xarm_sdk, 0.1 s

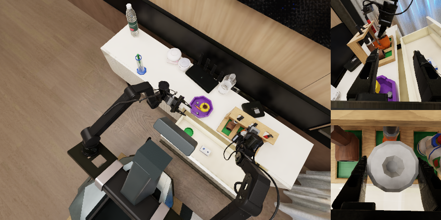R 515 -272 246, 71 3 -70, 4 -100 1, 56. L 419 42 294, 0 -99 12, -89 -5 -45, 46. Camera 120 -45 1140, 25 21 -94, 64 -77 0
right.set_servo_cartesian([514.7, -272.4, 246.3, 179.5, -45.5, 2.9])
right.set_gripper_position(489)
left.set_servo_cartesian([418.5, 42.3, 293.6, -74.5, -62.2, 166.0])
left.set_gripper_position(399)

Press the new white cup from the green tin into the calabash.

right.set_servo_cartesian([512.9, -271.6, 234.4, 179.4, -44.6, 3.5])
right.set_gripper_position(128)
left.set_servo_cartesian([418.6, 42.3, 293.6, -74.5, -62.2, 166.0])
left.set_gripper_position(408)
